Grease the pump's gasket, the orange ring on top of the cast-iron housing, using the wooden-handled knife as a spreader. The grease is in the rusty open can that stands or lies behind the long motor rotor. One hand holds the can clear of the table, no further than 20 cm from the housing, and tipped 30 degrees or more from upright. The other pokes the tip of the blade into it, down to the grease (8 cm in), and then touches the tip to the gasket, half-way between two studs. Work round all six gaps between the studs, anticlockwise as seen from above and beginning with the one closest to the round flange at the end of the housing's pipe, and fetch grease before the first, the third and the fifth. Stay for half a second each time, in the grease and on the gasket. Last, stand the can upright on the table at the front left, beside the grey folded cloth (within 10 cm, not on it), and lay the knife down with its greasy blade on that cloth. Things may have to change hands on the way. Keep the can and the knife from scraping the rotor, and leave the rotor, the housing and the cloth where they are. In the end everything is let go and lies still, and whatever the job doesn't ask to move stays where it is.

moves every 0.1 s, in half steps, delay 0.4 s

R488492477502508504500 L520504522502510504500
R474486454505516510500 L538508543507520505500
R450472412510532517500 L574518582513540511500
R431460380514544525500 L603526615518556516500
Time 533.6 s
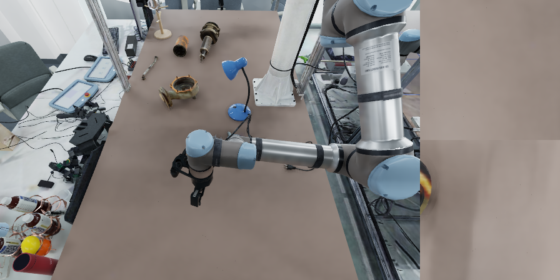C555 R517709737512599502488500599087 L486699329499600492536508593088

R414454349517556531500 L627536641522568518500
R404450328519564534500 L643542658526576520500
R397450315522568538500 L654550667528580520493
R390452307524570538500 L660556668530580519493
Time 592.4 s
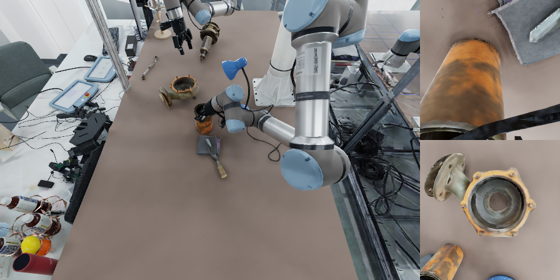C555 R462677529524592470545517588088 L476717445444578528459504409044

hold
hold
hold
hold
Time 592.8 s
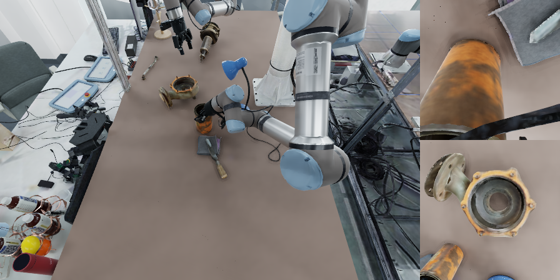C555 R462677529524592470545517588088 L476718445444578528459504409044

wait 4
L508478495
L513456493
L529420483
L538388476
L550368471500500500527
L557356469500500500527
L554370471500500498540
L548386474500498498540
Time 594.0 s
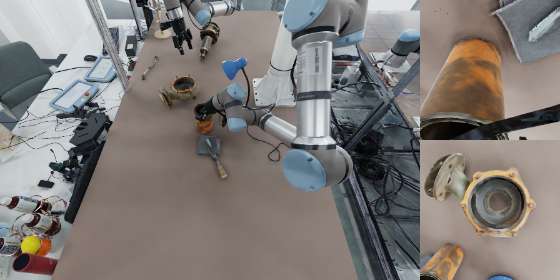C555 R462677529524592470545517588088 L478711444444578529458504409044

L532422481500498500535
L521450486500498500521
L511474491500500500511
L503488494
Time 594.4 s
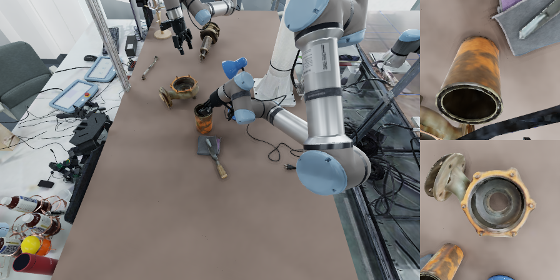C555 R462677529524592470545517588088 L485695441445578529458504409067

L502494496
hold
hold
hold
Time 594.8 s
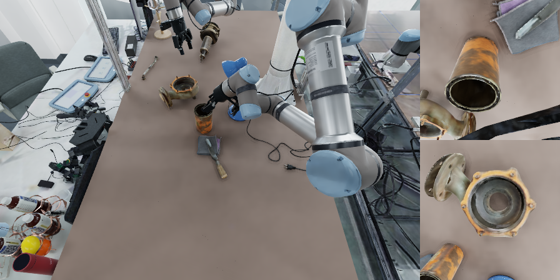C555 R462677529524592470545517588088 L487689440445578528459504409087

hold
hold
hold
hold
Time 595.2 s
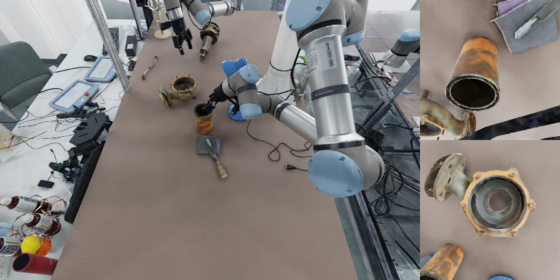C555 R462677529524592470545517588088 L487689439445578529459504409087

hold
hold
hold
hold
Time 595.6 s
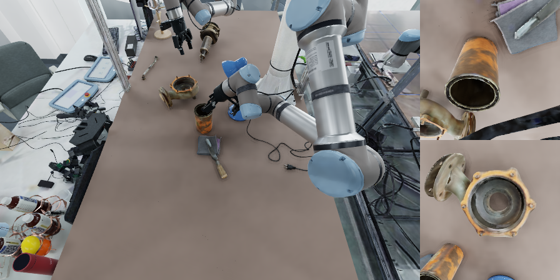C555 R462677529524592470545517588088 L487689439445578529459504409087

hold
hold
hold
hold
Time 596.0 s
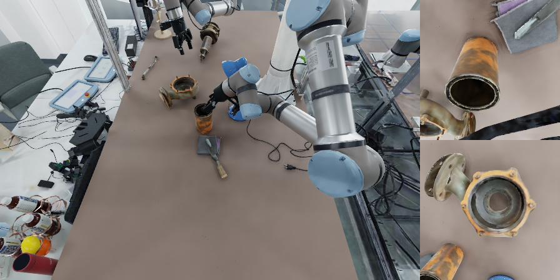C555 R462677529524592470545517588088 L487689439445578529459504409087

hold
hold
hold
hold
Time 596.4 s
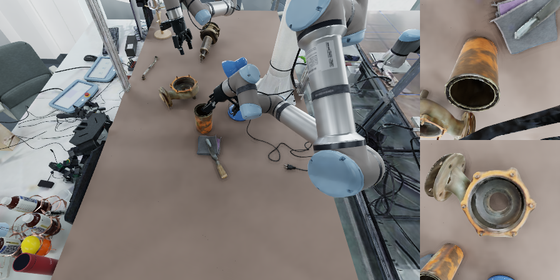C555 R462677529524592470545517588088 L487689439445578528459504409087

done
